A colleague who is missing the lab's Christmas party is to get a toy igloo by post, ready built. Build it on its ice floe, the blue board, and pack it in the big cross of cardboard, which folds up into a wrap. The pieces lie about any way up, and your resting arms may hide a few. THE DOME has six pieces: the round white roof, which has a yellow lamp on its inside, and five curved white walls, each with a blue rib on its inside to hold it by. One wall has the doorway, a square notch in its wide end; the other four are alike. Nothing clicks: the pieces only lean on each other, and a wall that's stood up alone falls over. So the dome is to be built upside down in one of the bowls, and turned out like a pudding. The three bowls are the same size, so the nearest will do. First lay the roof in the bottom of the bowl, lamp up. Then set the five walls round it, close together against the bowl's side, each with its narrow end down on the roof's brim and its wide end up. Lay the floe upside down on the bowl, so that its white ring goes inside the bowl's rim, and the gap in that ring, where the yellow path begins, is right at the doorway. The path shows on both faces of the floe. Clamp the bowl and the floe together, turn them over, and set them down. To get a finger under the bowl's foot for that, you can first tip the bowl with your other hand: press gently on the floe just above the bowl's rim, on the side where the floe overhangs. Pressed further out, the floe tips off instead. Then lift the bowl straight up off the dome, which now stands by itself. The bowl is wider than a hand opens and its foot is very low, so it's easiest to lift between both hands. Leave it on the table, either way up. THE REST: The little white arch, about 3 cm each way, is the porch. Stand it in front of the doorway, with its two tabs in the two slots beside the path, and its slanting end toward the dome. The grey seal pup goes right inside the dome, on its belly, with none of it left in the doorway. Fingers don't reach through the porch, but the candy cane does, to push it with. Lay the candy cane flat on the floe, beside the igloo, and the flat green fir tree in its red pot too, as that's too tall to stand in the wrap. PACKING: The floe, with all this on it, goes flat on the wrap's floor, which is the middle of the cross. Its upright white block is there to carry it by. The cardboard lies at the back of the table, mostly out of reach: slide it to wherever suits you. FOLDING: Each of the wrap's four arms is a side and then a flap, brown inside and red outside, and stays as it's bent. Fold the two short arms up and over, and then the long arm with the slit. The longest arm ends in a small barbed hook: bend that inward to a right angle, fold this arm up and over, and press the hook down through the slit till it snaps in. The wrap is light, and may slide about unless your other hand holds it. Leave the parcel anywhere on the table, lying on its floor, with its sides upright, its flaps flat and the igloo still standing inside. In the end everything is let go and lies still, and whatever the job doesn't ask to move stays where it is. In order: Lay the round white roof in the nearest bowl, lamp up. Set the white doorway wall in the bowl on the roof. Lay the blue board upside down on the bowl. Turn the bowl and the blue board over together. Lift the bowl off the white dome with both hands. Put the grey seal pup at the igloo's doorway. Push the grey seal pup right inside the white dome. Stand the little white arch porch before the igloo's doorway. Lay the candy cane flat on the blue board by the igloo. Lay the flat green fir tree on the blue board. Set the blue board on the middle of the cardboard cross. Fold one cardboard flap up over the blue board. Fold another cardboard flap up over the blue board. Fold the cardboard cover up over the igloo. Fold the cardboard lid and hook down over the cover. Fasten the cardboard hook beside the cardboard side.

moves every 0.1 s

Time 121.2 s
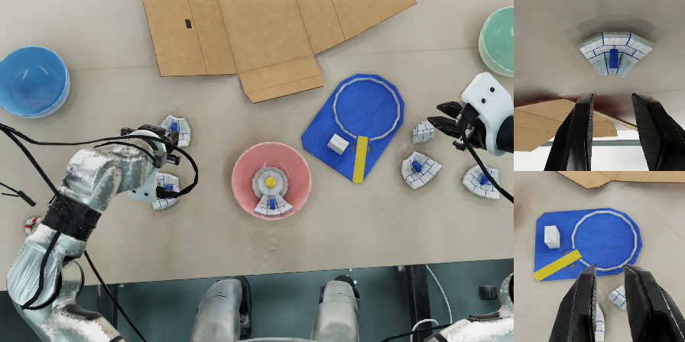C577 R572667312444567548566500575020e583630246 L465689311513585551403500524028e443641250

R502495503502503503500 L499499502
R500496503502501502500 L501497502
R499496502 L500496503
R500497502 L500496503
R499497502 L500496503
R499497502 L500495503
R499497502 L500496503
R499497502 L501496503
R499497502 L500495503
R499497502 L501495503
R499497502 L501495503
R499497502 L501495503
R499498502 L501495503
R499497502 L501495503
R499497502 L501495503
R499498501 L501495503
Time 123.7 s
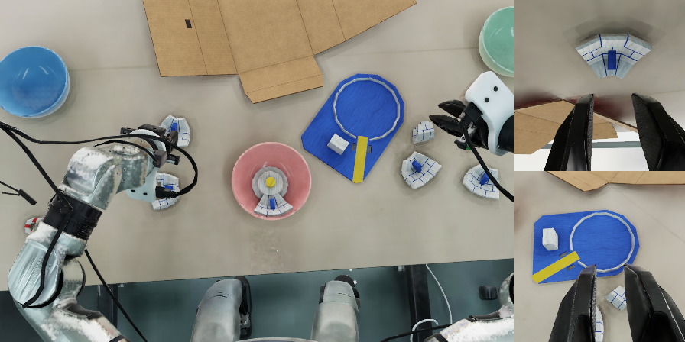C577 R573667312444567550567500574020e583630246 L465689311512586550403500524028e443641251

R500498502 L500497501
R498498501 L501497501
R498498501 L500498502
R498498501 L499508506
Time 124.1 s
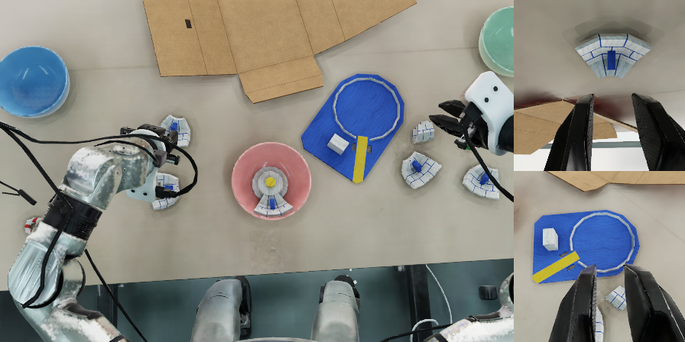C577 R573667312444567550566500575020e583630246 L465689311512586550403500524028e443641251

R499498501 L500516509
R500498502 L499515508
R500498501 L498514508
R500498502 L499513508
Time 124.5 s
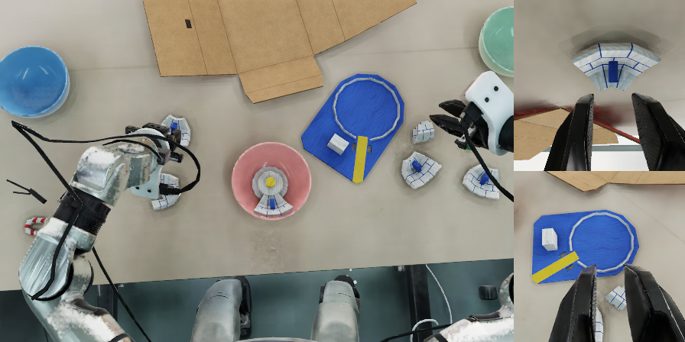C577 R573667312444566550567500575020e583631246 L466695313513585551403500524028e445644252

R499498501 L500514508
R499497501 L498509506
R499498501 L499507505
R499498501 L499506505
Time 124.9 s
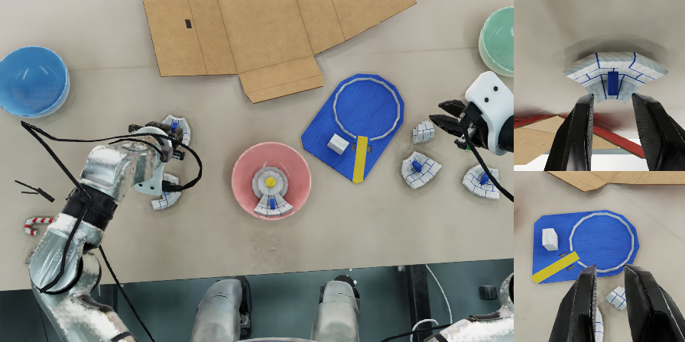C577 R573667312444566550567500575020e583631246 L466698315512585551403500524028e447646254

R499497501 L500507505
R499497501 L499506505
R500497501 L500507504
R500497502 L500507505
